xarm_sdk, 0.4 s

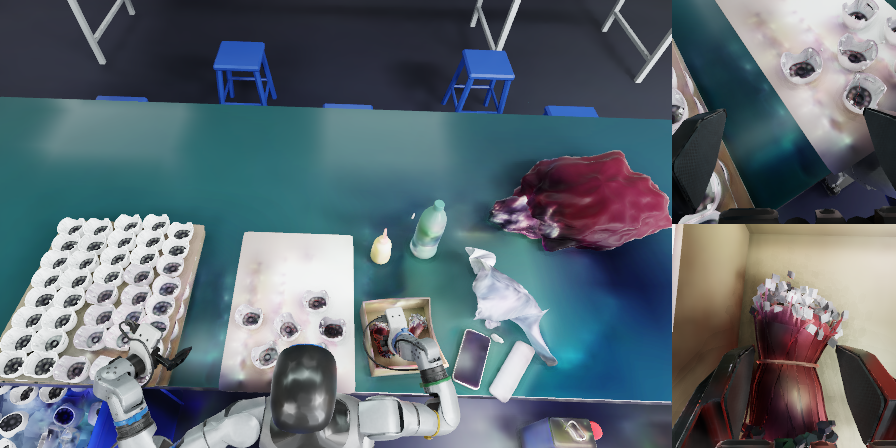R 259 -192 34, 48 27 -84, 24 -96 -17, 49. L 169 334 232, 70 -43 -57, -51 -86 2, 82. Camera -148 -29 1180, 57 -1 -82, 1 -100 2
right.set_servo_cartesian([258.7, -192.2, 34.1, -168.8, -31.4, 8.5])
right.set_gripper_position(509)
left.set_servo_cartesian([168.6, 334.4, 232.0, 177.9, -55.1, -29.0])
left.set_gripper_position(850)

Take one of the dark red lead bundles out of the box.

right.set_servo_cartesian([262.1, -192.4, 61.5, -168.7, -34.7, 8.9])
right.set_gripper_position(64)
